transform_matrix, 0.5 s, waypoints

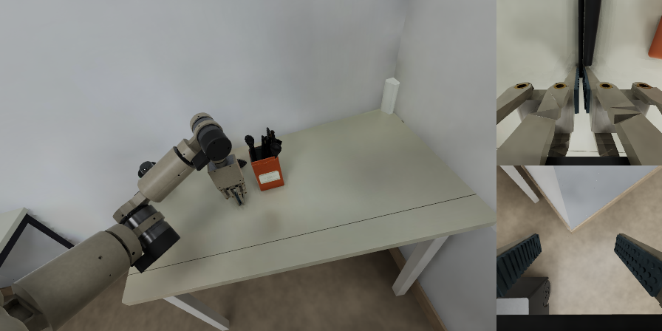R 449 -433 -203, 41 -2 -91, -1 -100 2, 76. L 596 402 15, 0 0 -100, 65 -76 0, 4. Base. Head 32 50. Camera 297 22 624, 51 49 -70, 48 -84 -25
right matrix: 0.912 -0.008 0.409 0.449 0.002 -1.000 -0.024 -0.433 0.409 0.023 -0.912 -0.203; gripper: 0.076
left matrix: 0.762 0.648 0.003 0.596 0.648 -0.762 -0.004 0.402 0.000 0.005 -1.000 0.015; gripper: 0.004
base: 0.000 0.000 0.000
head: 0.560 0.869

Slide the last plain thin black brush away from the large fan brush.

right matrix: 0.913 -0.008 0.409 0.449 0.002 -1.000 -0.024 -0.433 0.409 0.023 -0.912 -0.203
left matrix: 0.760 0.650 0.001 0.518 0.650 -0.760 -0.001 0.358 0.000 0.001 -1.000 0.025; gripper: 0.000
head: 0.554 0.871
